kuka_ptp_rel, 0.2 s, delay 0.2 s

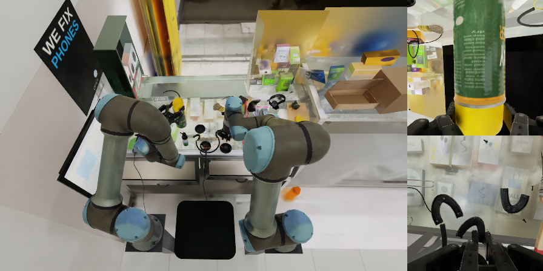R joints 99 -68 115 -138 -90 183, 495 -92 15, 0 0 -100, 11 -99 0, 11. L joints 72 -43 127 -264 -102 1, 605 184 178, 86 -50 -1, 50 86 0, 64. Camera -140 28 1090, 52 2 -85, 1 -100 -1

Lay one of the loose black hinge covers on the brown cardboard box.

R: PTP_REL {A1 -1.36, A2 -4.30, A3 -2.30, A4 6.77, A5 -0.08, A6 -3.79}
R: GRIP(0.0)
L: PTP_REL {A1 -0.49, A2 -1.37, A3 1.47, A4 1.39, A5 1.27, A6 -0.36}
L: GRIP(83.9)
